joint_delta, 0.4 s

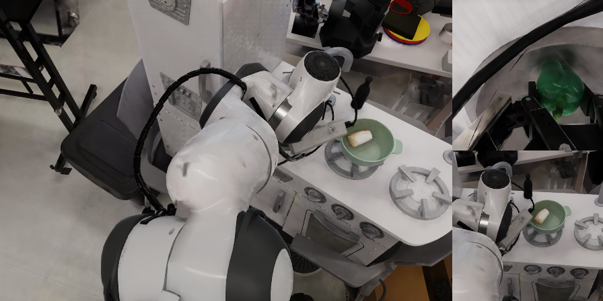R joints 0 56 -27 -76 39 134 -62, 749 -235 231, 22 6 -97, -37 93 -3, 46. Camera 199 -70 1064, 51 -1 -86, -2 -100 0

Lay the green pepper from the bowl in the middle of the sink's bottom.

R501498504494498514485460
